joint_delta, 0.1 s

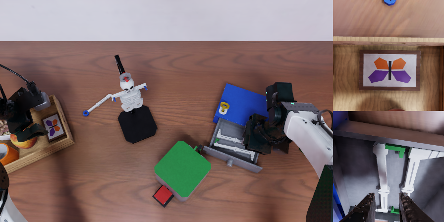R joints -3 105 67 -46 -14 101, 348 -236 48, 13 23 -96, -97 25 -7, 25. L joints 27 129 105 -68 26 91, 410 388 83, 19 -39 -90, -89 -45 1, 96. Camera 74 -4 803, 44 1 -90, 0 -100 -1

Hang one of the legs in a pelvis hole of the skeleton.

R503518484536501504499 L500500500500500500501
